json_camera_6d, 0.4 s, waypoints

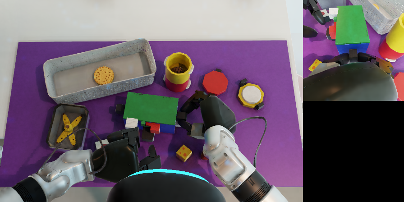R 71 37 865, -76 7 65, 22 -91 35, 15, tips -30 74 133, -27 95 125, -56 41 57. L -21 97 827, 39 -34 85, 92 21 -33, 38, tips 4 60 133, 6 105 135, 44 42 57. Camera 855, -1 -37 -93
{"right": {"position": [0.071, 0.037, 0.865], "rotation": [-0.619, -0.404, -0.674, 0.217, -0.912, 0.347], "gripper": 0.015, "thumb": [-0.030, 0.074, 0.133], "index": [-0.027, 0.095, 0.125], "middle": [-0.056, 0.041, 0.057]}, "left": {"position": [-0.021, 0.097, 0.827], "rotation": [0.069, -0.915, -0.398, 0.918, 0.214, -0.333], "gripper": 0.038, "thumb": [0.004, 0.060, 0.133], "index": [0.006, 0.105, 0.135], "middle": [0.044, 0.042, 0.057]}}

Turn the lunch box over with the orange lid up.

{"right": {"position": [0.071, 0.038, 0.865], "rotation": [-0.619, -0.405, -0.672, 0.218, -0.911, 0.349], "gripper": 0.000, "thumb": [-0.030, 0.074, 0.133], "index": [-0.028, 0.095, 0.125], "middle": [-0.056, 0.041, 0.057]}, "left": {"position": [-0.021, 0.102, 0.828], "rotation": [0.078, -0.914, -0.397, 0.914, 0.225, -0.337], "gripper": 0.046, "thumb": [0.004, 0.060, 0.133], "index": [0.006, 0.105, 0.135], "middle": [0.044, 0.042, 0.057]}}
